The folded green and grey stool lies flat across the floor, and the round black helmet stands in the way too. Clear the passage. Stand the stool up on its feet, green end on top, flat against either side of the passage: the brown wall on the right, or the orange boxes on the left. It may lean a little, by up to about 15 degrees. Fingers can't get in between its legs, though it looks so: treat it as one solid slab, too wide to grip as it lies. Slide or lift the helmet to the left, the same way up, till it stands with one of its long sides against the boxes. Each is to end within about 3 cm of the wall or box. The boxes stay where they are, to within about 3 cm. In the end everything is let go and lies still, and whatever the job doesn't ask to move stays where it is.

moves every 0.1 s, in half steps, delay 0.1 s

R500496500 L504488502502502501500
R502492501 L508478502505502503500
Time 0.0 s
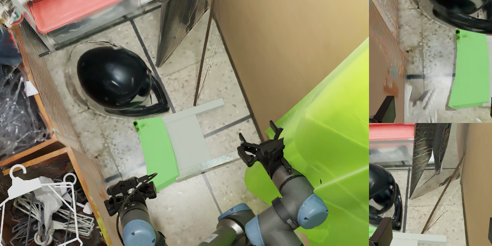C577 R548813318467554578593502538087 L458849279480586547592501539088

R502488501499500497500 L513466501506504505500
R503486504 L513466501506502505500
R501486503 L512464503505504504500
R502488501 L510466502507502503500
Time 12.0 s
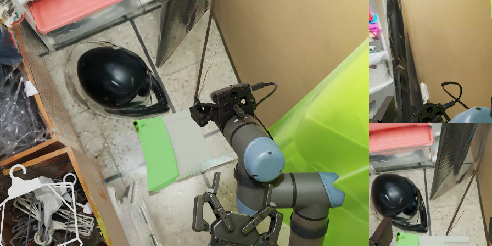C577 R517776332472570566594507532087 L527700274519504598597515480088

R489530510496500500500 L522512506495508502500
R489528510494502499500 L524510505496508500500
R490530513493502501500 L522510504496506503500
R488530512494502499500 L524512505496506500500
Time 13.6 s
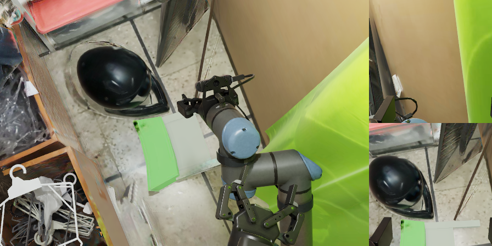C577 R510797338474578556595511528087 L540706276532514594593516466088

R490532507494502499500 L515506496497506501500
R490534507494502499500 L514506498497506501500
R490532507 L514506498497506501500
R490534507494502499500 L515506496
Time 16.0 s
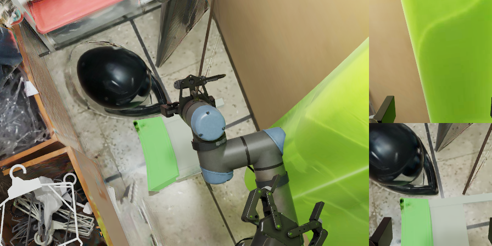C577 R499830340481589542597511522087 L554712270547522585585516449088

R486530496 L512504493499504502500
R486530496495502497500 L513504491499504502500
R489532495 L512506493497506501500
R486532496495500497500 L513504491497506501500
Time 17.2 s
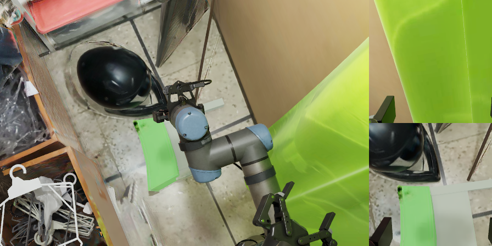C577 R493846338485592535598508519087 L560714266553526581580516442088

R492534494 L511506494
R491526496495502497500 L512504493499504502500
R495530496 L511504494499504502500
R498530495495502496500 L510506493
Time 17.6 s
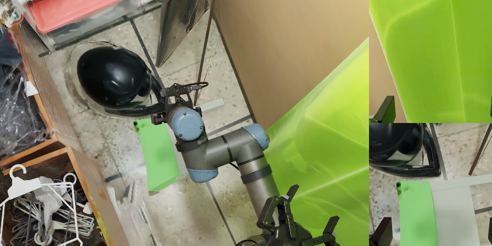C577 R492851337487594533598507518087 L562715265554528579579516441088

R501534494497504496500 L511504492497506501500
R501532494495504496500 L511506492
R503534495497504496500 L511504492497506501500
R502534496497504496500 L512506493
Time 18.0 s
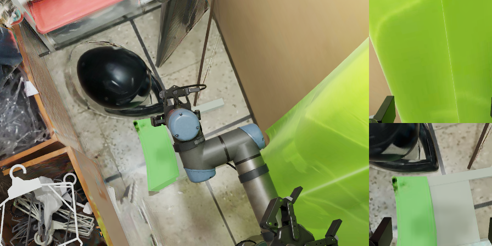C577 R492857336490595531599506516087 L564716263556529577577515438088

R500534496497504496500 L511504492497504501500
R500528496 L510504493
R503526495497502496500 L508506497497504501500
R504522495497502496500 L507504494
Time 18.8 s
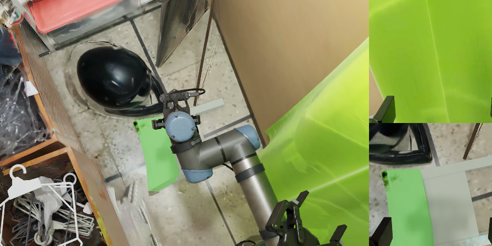C577 R493866334494596528599503512087 L567717261559531575575515435088

R504516497499502497500 L504502497498502499500
R504512500 L505502498
R503512499499502497500 L504502497
R503512499 L504502497499502502500
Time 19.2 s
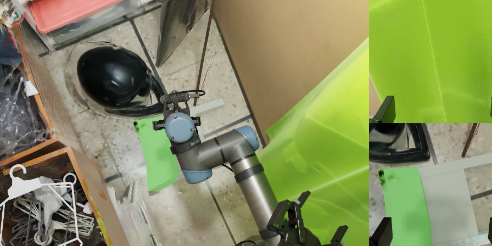C577 R494868334495596528599502511087 L568718261560532574574515434088

R503510499 L503502499
R503510499498502499500 L504502497
R503508499
R503508499
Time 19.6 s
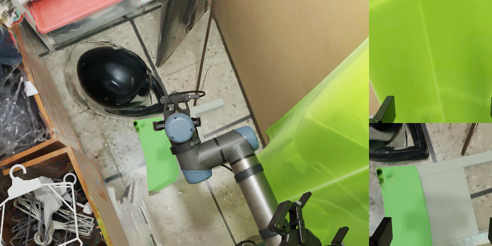C577 R494870333496596527599501510087 L568718260560532573573515434088

R503506499 L503500499
R503506499
R503504499 L503502499
R502506501499502497500 L501500498
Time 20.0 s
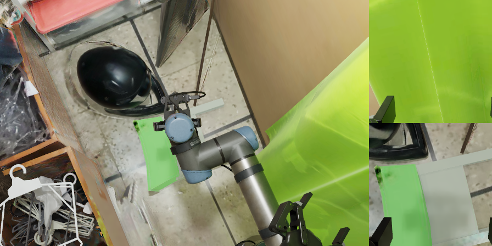C577 R494871333496596526599501510087 L568718260560532573573515434088

R502504501 L501502498498502499500
R502506501 L502500496
R503504499
R503506499 L502500496
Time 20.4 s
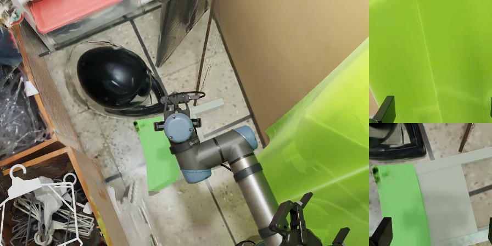C577 R495872333498597526600500509087 L569719260561533572573514433088

R503506499
R502504501 L504502500
R502502501
hold
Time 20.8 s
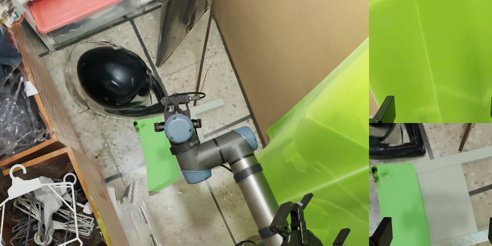C577 R495873333498597526600500509087 L569719260560533573573515433088

hold
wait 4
R490508498497508501500
R481516498496514500500
R473522496495518502500
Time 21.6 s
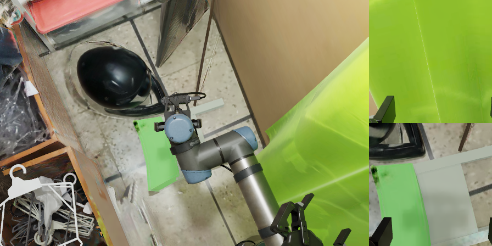C577 R494874333498597525600500507087 L569719260561533572573514433088

R472520498496516500500
R473520496495516502500
R472520498496516500500
R475522497495518502500
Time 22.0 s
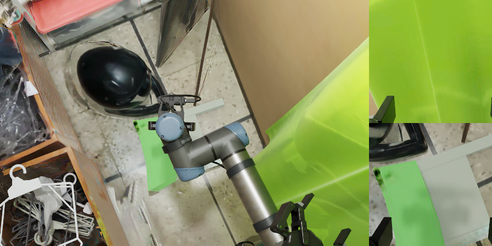C577 R490878332500597522600501496087 L569719260561533572573514433088

R472522498495518502500
R475522497495518502500
R475520497496514500500
R475520497496516500500
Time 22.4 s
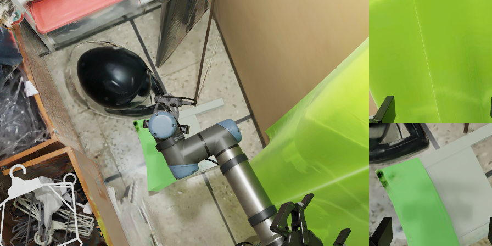C577 R485882332501598519599502485087 L569719260561533572573514433088

R475522497495516502500
R475524497495518502500
R475524497495516502500
R477520498496516500500
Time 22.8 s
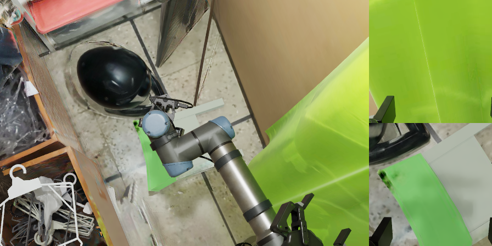C577 R481885331502599516597502475087 L569719260561533572573514433088

R477520498496516500500
R477520498495516502500
R475524497495518502500
R475524497493518501500
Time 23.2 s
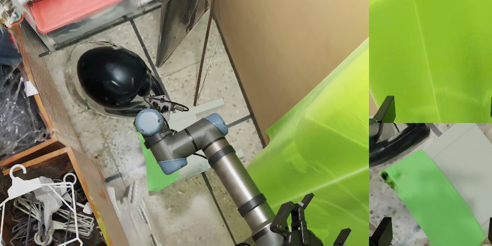C577 R477889331503599513594502465087 L569719260561533572573514433088

R478522496496516500500
R479522497495516502500
R478524496495516502500
R476528495493518501500
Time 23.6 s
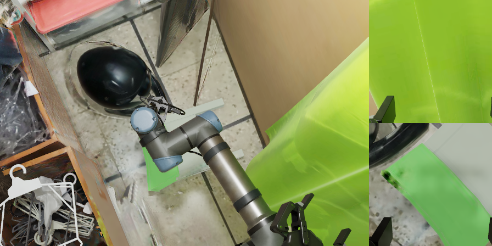C577 R474893330503599510589502455087 L569719260561533572573514433088

R475526497496518500500
R481520498496514500500
R481520498496514503500
R479522497496516503500
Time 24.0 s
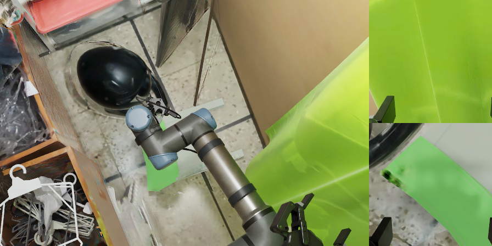C577 R470897330503600506584500446087 L569719260561533572573514433088

R478528496496520503500
R478530496495520502500
R481520498496514503500
R481520498496514503500
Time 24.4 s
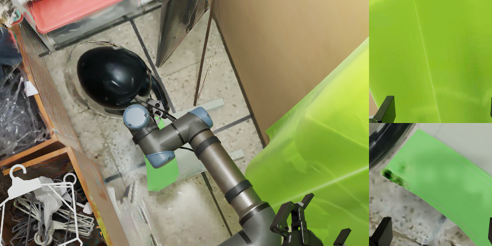C577 R467902329502600503578500437087 L569719260561533572573514433088

R481522498498514504500
R479528497496518505500
R478528496497520505500
R482522496496514503500
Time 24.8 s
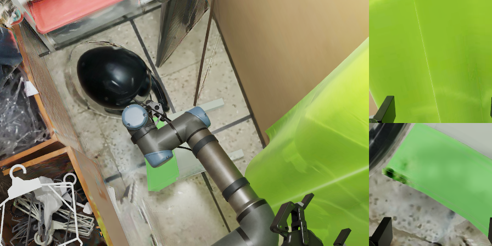C577 R464905329500600502571501430087 L569719260561533572573514433088

R484524497498514504500
R484526497496514503500
R480530495497520505500
R480530495496520503500
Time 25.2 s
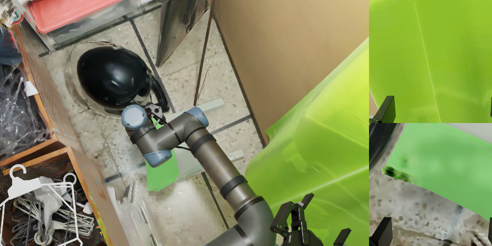C577 R461909329498600500564502423087 L569719260561533572573514433088

R484524497498516504500
R484524497496514503500
R482524496497516505500
R480532495496520505500
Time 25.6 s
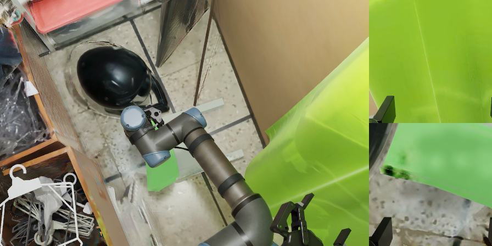C577 R458914328495600499555502417087 L569719260561533572573514433088

R480532495496520503500
R486524496497514501500
R488522497496512503500
R488522497498512504500
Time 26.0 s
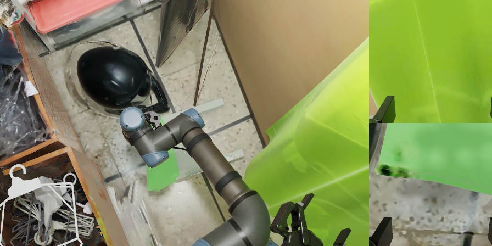C577 R455918328493600498546502411087 L569719260561533572573514433088

R486526498498514504500
R488522497499514502500
R488520497496512503500
R491518496496510503500
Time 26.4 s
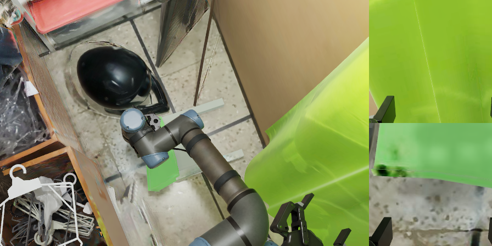C577 R453922328491600498538502408087 L569719260561533572573514433088

R493516497497508501500
R495516497499508502500
R494514499499508502500
R492514498499508502500
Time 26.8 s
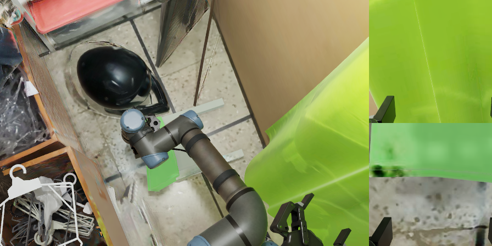C577 R452924327489599498533501406087 L569719260561533572573514433088

R494512499497506501500
R495512497497506501500
R495512497
R496512498500506500500
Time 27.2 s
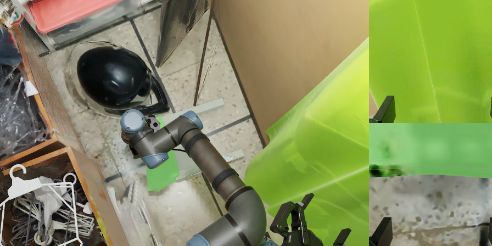C577 R451926327488599497529501404087 L569719260561533572573514433088

R496510498
R496508498500506500500
R496508498
R496508498497504501500
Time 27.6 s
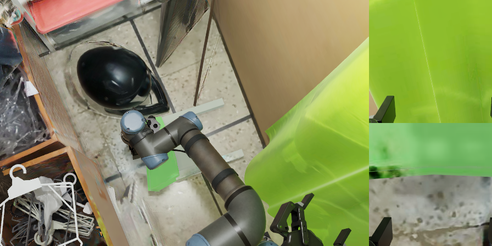C577 R450927327488599498526501404087 L569719260561533572573514433088

R497510496
R496508498497504501500
R497508501
R498508499
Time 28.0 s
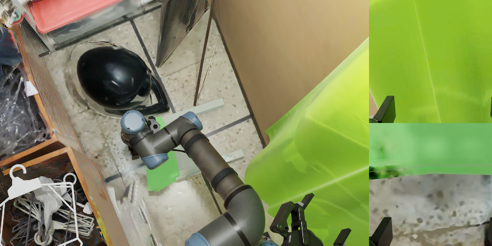C577 R450928327487599497525500403087 L569719260561533572573514433088

R498508499500504500500
R496508498
R496508498499504502500
R497508496
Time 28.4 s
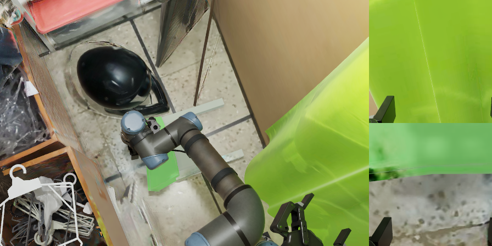C577 R450929327487599497522500403087 L569719260561533572573514433088

R497506496
hold
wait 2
R498514499
R498524499
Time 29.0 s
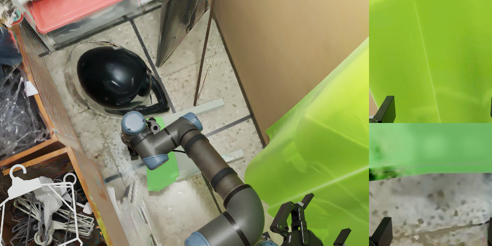C577 R449930327486599497522500402087 L569719260561533572573514433088

R497534496
R498534495
R498526495
R499526497
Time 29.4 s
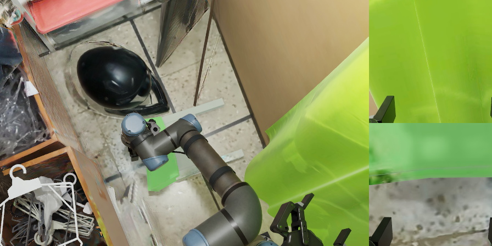C577 R449935326486599497522500402087 L569719260561533572573514433088

R501528498
R501536498
R501534498
R500526500
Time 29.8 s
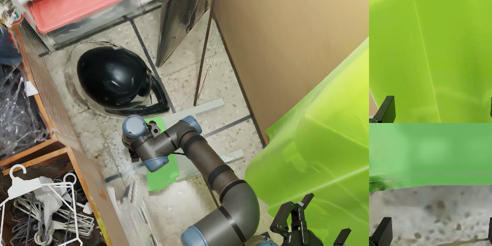C577 R449940326486599497522500402087 L569719260561533572573514433088

R500526500
R500528500
R503536499
R503534499
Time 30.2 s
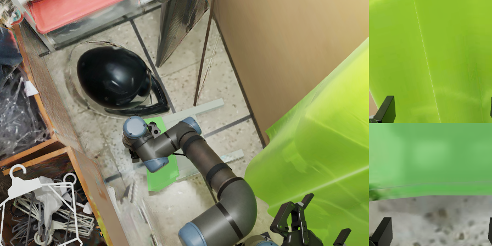C577 R449945326486599497522500402087 L569719260561533572573514433088

R503526499
R514514504
R523504508
R533500509500500496500
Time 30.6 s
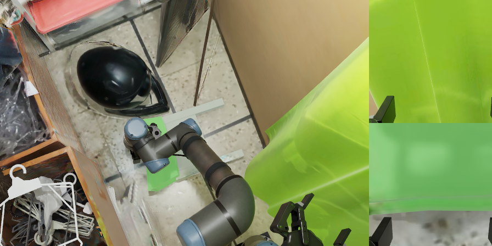C577 R450949326486599497522500402087 L569719260561533572573514433088

R532496506
R536498504502500492500
R536498504503500495500
R536498504503500488500
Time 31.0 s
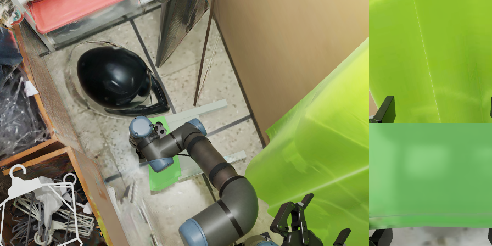C577 R456949327489599497522499402087 L569719260561533572573514433088

R536498504505500485500
R536498504505500480500
R528496502505498485500
R530496503504498482500
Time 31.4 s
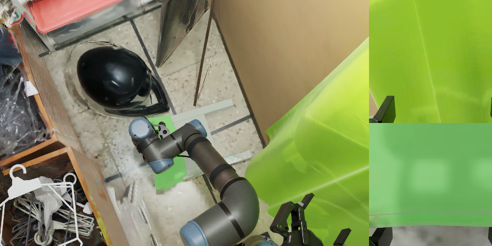C577 R462949328499600499522500402087 L569719260561533572573514433088

R530498503504498482500
R533498505506500478500
R530500503504500482500
R521500503504500486500
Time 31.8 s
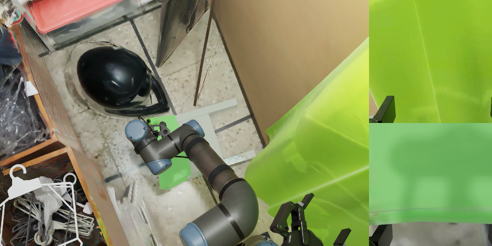C577 R468949328510599502523500403087 L569719260561533572573514433088

R519500502501500487500
R519500502504500486500
R522500501503500484500
R519500502504500486500
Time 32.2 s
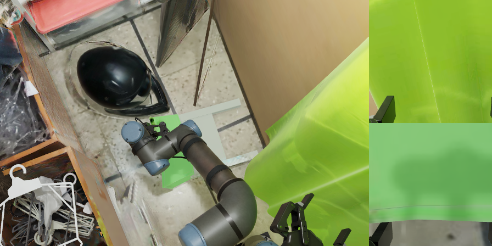C577 R471949329518598504523500403087 L569719260561533572573514433088

R517500501501500487500
R513500501502500490500
R513500501502500490500
R513500501502500492500
